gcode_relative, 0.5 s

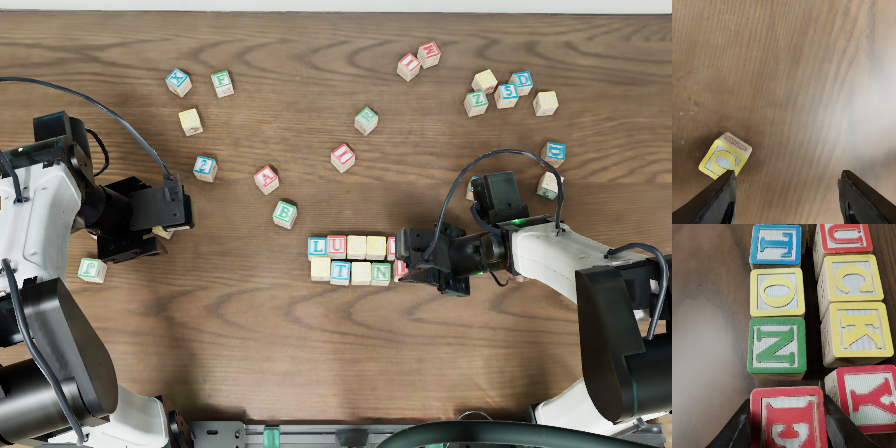R 258 -87 36, 1 70 -71, 100 -1 1, 30. L 289 280 108, 5 -33 -94, -98 -18 1, 49. Camera 24 36 911, 33 -2 -94, 0 -100 2

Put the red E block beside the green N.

T1 G91 G1 X-0.1 Y0.0 Z0.5 A0.0 B-0.1 C-0.1 S22.7
T2 G91 G1 X0.0 Y0.0 Z0.0 A0.0 B0.0 C0.0 S49.8
